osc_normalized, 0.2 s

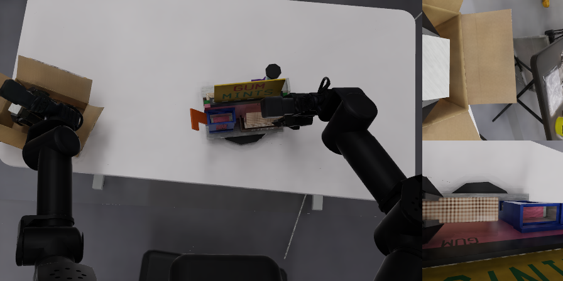R 519 -109 123, 4 40 -92, 96 23 14, 21. L 461 584 100, 23 72 -66, 95 -30 0, 65. Camera 130 17 1420, 22 3 -97, 14 -99 0

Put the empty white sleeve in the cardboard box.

[0.000, 0.000, 0.000, 0.000, 0.000, 0.000, 0.75, 0.004, 0.001, -0.066, 0.000, 0.000, 0.000, -0.09]
